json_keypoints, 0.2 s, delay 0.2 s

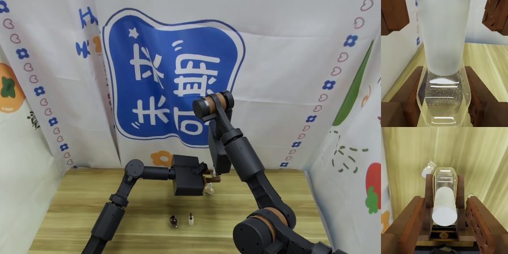R 560 -82 198, 0 4 -100, -99 -14 0, 29. L 561 -82 151, 11 -96 -26, -99 -12 0, 23. Camera 12 -12 887, 74 2 -68, 0 -100 -2
{"right": {"points": [560.5, -87.4, 317.5, 584.7, -78.9, 197.7, 535.7, -85.7, 197.5]}, "left": {"points": [546.9, 33.4, 182.5, 539.3, -84.1, 151.2, 582.0, -79.0, 151.1]}}

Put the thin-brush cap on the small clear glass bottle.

{"right": {"points": [560.4, -82.5, 317.7, 584.5, -79.6, 197.7, 536.0, -86.3, 197.8]}, "left": {"points": [547.1, 33.5, 182.6, 550.8, -82.7, 151.2, 570.6, -80.4, 151.1]}}
